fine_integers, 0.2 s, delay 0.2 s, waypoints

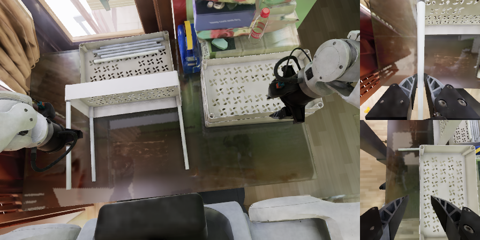R 287 -307 229, 1 26 -97, 100 -2 0, 47. L 254 286 194, 0 0 -100, 0 -100 0, 11. Camera 96 -49 892, 27 1 -96, -11 -99 -4
28742,-30717,22907,-21064,-20634,-2774,4736,25410,28610,19407,-31405,-44,-64,1140

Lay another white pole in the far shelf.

28743,-30722,22890,-21039,-20665,-2737,4828,24907,28684,19406,-31377,-74,-78,0
